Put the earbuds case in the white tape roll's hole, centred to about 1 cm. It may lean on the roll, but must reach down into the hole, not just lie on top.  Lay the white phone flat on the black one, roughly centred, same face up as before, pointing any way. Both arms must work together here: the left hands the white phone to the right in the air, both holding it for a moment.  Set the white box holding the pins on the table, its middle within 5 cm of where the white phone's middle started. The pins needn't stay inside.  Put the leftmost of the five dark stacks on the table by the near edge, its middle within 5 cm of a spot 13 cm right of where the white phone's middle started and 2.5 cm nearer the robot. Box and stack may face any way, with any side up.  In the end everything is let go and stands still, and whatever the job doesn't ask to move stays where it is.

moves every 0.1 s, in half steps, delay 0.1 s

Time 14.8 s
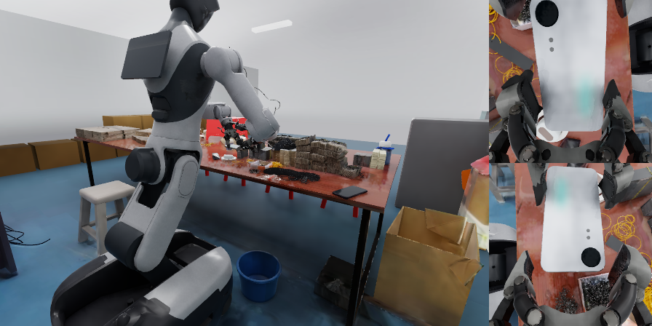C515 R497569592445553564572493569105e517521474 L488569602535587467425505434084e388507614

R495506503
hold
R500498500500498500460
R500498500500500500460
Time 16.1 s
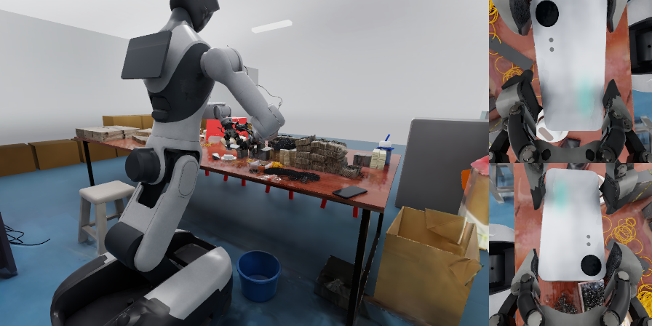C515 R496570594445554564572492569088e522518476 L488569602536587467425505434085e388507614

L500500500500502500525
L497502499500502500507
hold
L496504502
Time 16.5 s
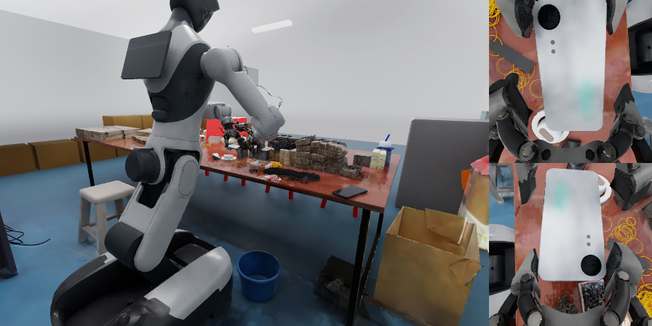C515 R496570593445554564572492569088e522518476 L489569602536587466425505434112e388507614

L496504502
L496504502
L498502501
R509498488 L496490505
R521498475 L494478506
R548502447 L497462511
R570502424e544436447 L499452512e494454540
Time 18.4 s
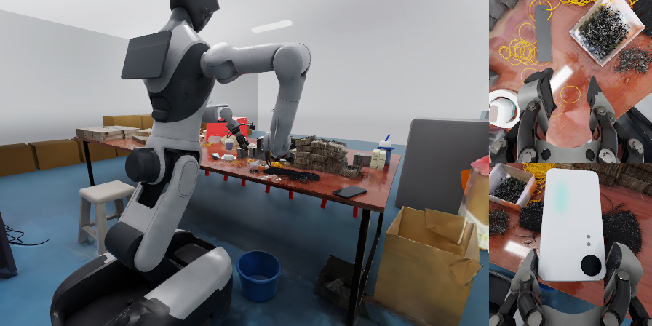C515 R555573531532553579594493467088e539466452 L506571602549586513520503402041e396516601

R584510398497556499490 L540528476497442499500e563520423
R587508401499556498490 L538530477496442500500e570514415
R583504410499552498490 L536526478496448500500
R580502416499550498490 L532522483496454500500
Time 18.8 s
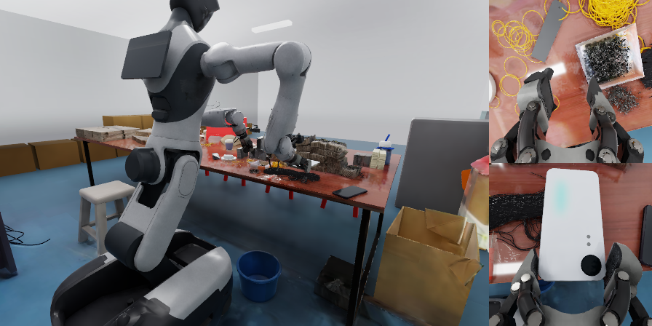C515 R572576509561554558571493430088e539465453 L514577600540586532560502420041e409519587

R555502443501534497490 L522516486497468499500
R537498468501520497490 L513512491498480501500e531496452
R517500486501510497490 L504508495498490501500e514500467
R508498498 L501504493
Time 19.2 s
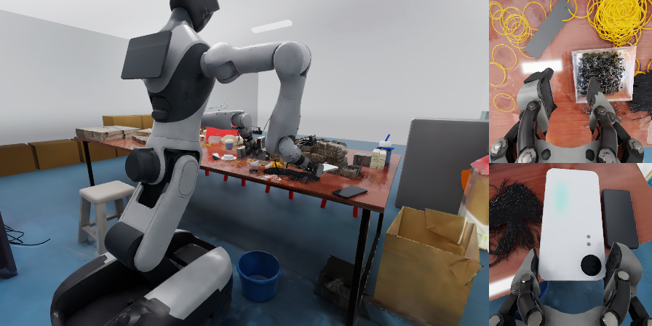C515 R582576498573554542554492416088e539465452 L518579598533586539576501435041e417518577

hold
R505496502
R505496502
hold
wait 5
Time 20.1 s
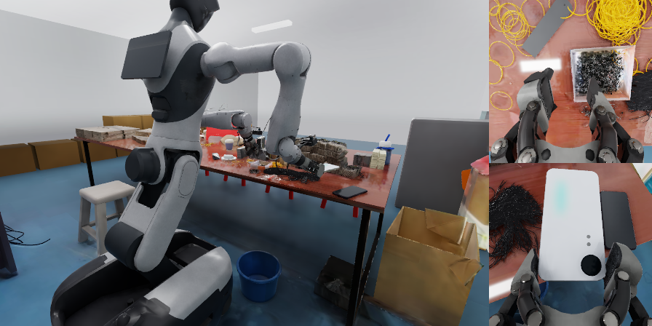C515 R583576498574553542553492416088e539466452 L518579598532586539576500436041e418518575

R511504494
R520508487499500503490
R544518472
R563522461
R575524453497502499490
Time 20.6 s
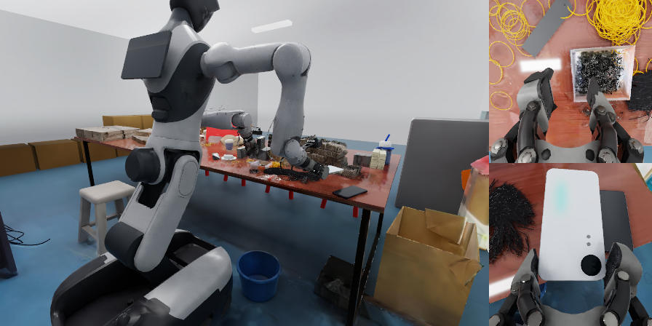C515 R589579494572555542554493416088e538467451 L518580598532586539576500436041e418518575

R575526453
R576524455498502501490
R576524455
R559530466
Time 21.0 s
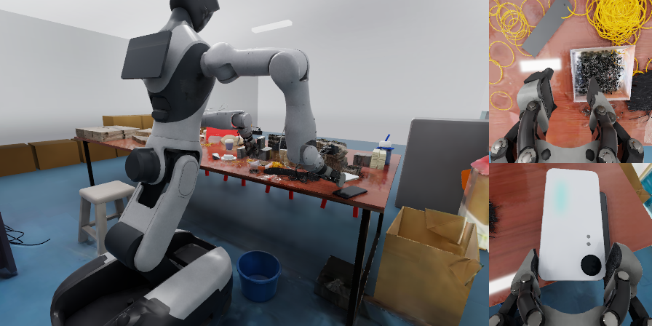C515 R601584486572556541554492416088e536472448 L518580598532586539576500436041e418518575

R540540474500504500490
R517542489
R507534496
R501526502
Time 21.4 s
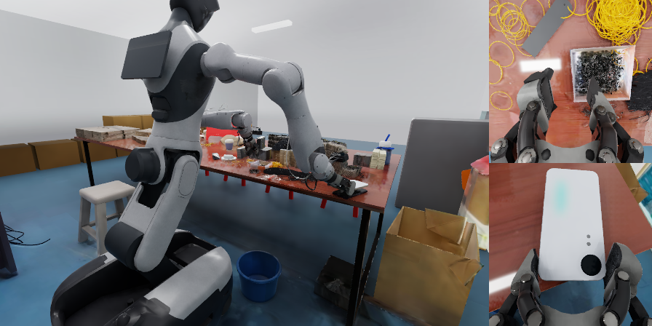C515 R610591481572557541554491416088e530484446 L518580598532586539576500436041e418518575

R500522500
R498514501
R497506499
R499502498500500500517
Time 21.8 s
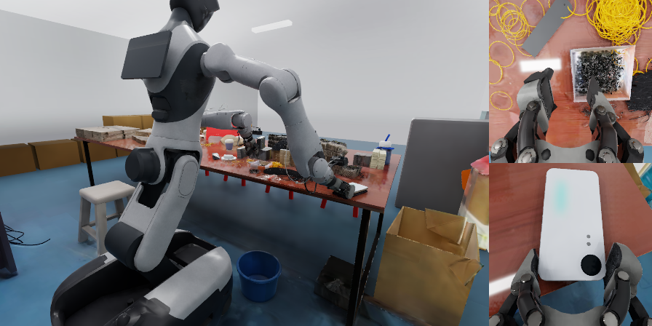C515 R610595481572556541553492416088e528488446 L518580598532586539576500436041e418518575

R499502498500500500517
R499502498501502502514
R496504500
R496504500
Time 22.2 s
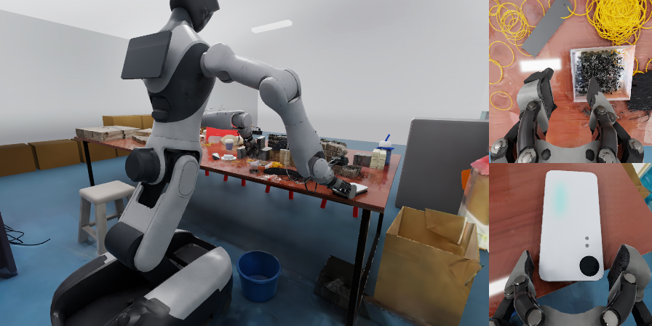C515 R611594481572556541553492416103e528488446 L518580598532586539576500436041e418518575

R497504499
R499504498
R499504498
R497502499
R497502499
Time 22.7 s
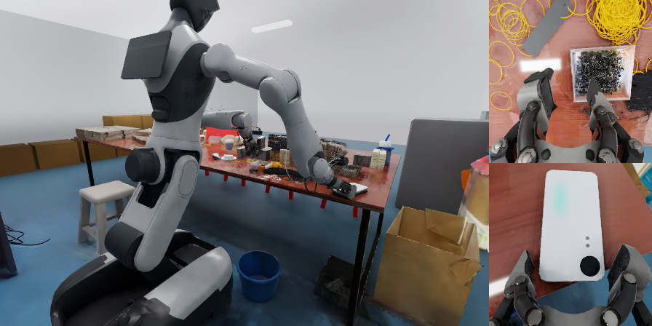C515 R611595481572556541553492416103e528489446 L518580598532586539576500436041e418518575

R497504499
R496504497
R498502496
R496502497
R496504497
R499504498
R499502498
R497502499
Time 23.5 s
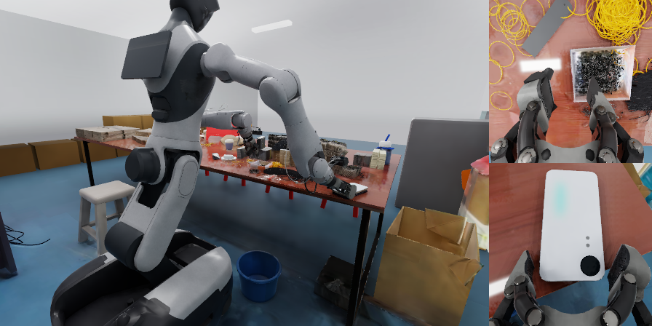C515 R611595481572556540553492416103e528489446 L518580598532586539576500436041e418518575

R497504499
R497504499
R496502497
R497502499
R497504499
R498502496
R498502496
R499488498 L504512498500502500494
R499474498 L508524498500504500494
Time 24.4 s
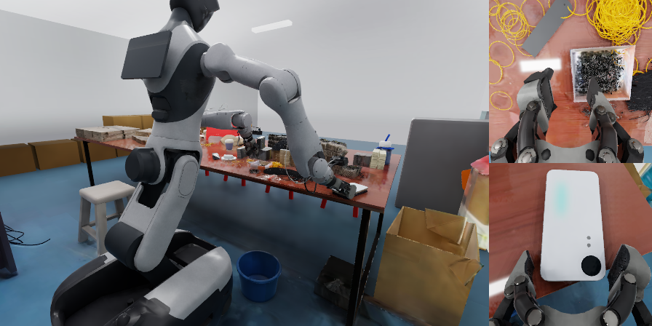C515 R610594481572556541553493416103e529487446 L518580598533586539576500435040e418518575

R495438503 L507546496501504502500
R490410507 L505558497500504500500
R483402523494494501500 L500552496
R476406531492494502500 L496538497
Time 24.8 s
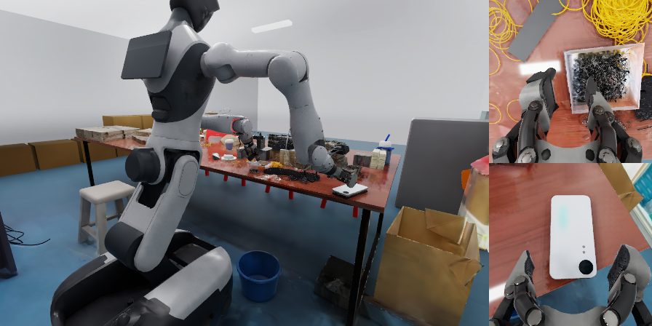C515 R610580483574554540551494414103e536471449 L520589598534586538574500433036e420517572

R475438525495494503500 L501524497
R482462517496496502500 L499520498
R488486504 L499510498
R496496502 L501504497
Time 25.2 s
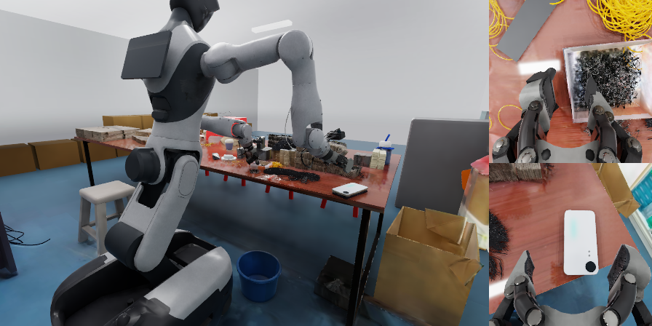C515 R607568487572556541553493416103e543455460 L519594598534586538574500433036e421517571

R498502496 L501500497500500500465
R498502496 L502500499500500500465
R498502496 L502498499500500500479
R498502496
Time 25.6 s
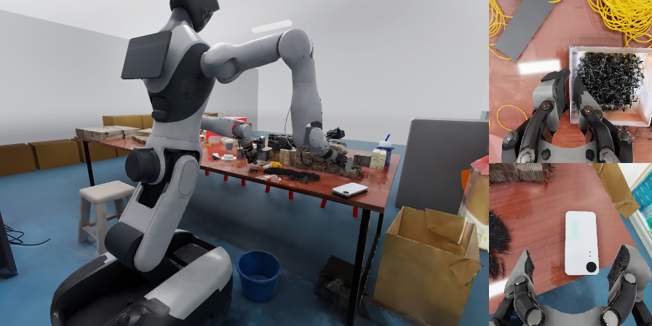C515 R606567488572556541553493416103e543454460 L519594597534586538574500433004e421517570

R498502496
R498502496
hold
hold
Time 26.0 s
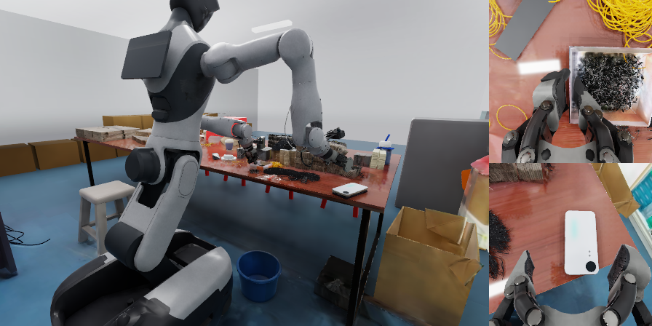C515 R606567487572556541553493416103e543454461 L519594597534586538574500433004e421517571

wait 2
L500484500
L500468500
L490436507
L481412510
L444430519503500496497
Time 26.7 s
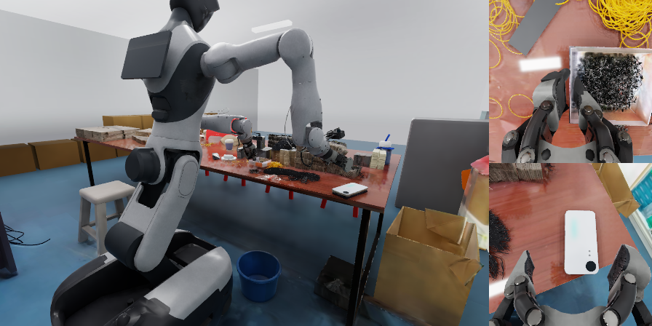C515 R606567487572556540553493416103e543454461 L517586597532587537575501433004e416519574

L412456527503498496497
L383488531503496501497e385544498
L377496530502496499497e380540472
L370506525497494499497
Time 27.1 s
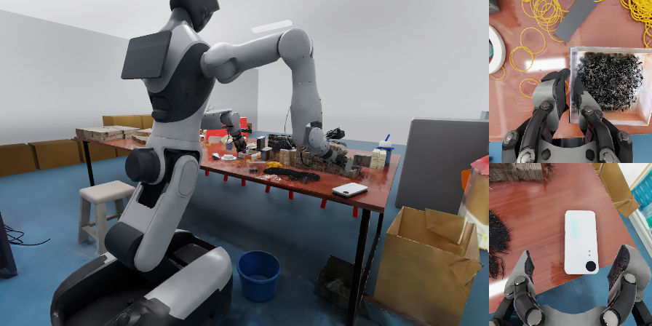C515 R606567487572556540553493416103e543454461 L498577603532586539575501434004e398525579

L368506533500494500497
L370500534e380508467
L371500531500496500497e381500453
L368504530499492498497
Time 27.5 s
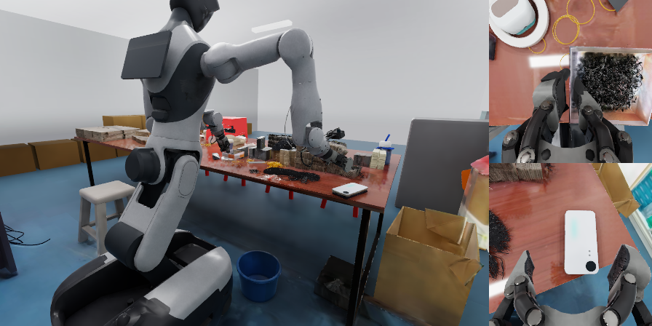C515 R606567487572556540553493416103e543454461 L472578609531586539577501436004e373528575

L369502532500494500497
L374508532501494502497
L380514531e400460463
L417540520e440474460
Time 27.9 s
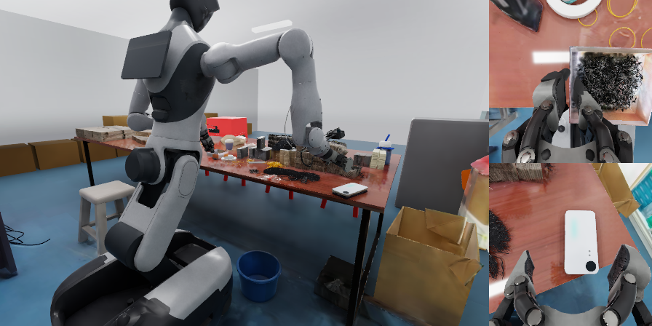C515 R606567487572556540553493416103e543454461 L447580615530586540579501439004e352523570

L451562510
L480558502
L492546502
L501530502
